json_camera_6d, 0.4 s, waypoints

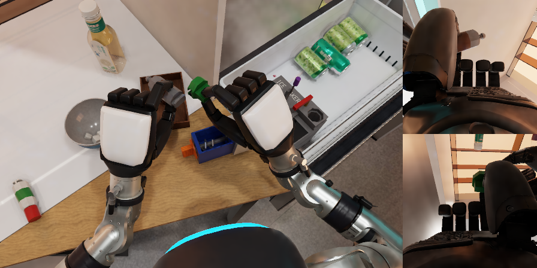R 7 -64 486, -97 -21 14, -3 -45 -89, 11, tips -62 87 181, -67 116 186, -56 85 122, -74 95 117, -93 101 109. L -57 -72 495, 53 -74 41, 4 51 86, 29, tips -25 -71 196, -26 -122 201, -29 -83 134, -49 -88 131, -70 -93 128. Camera 630, 0 -41 -91
{"right": {"position": [0.007, -0.064, 0.486], "rotation": [-0.253, 0.868, -0.428, -0.030, -0.450, -0.893], "gripper": 0.011, "thumb": [-0.062, 0.087, 0.181], "index": [-0.067, 0.116, 0.186], "middle": [-0.056, 0.085, 0.122], "ring": [-0.074, 0.095, 0.117], "little": [-0.093, 0.101, 0.109]}, "left": {"position": [-0.057, -0.072, 0.495], "rotation": [0.845, 0.443, -0.299, 0.038, 0.509, 0.860], "gripper": 0.029, "thumb": [-0.025, -0.071, 0.196], "index": [-0.026, -0.122, 0.201], "middle": [-0.029, -0.083, 0.134], "ring": [-0.049, -0.088, 0.131], "little": [-0.070, -0.093, 0.128]}}

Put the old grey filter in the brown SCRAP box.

{"right": {"position": [0.006, -0.063, 0.486], "rotation": [-0.250, 0.868, -0.430, -0.031, -0.451, -0.892], "gripper": 0.000, "thumb": [-0.062, 0.087, 0.181], "index": [-0.067, 0.115, 0.186], "middle": [-0.056, 0.085, 0.122], "ring": [-0.074, 0.095, 0.117], "little": [-0.093, 0.101, 0.109]}, "left": {"position": [-0.076, -0.080, 0.503], "rotation": [0.844, 0.445, -0.298, 0.017, 0.534, 0.845], "gripper": 0.014, "thumb": [-0.025, -0.071, 0.196], "index": [-0.026, -0.121, 0.201], "middle": [-0.029, -0.083, 0.134], "ring": [-0.049, -0.088, 0.131], "little": [-0.070, -0.093, 0.128]}}
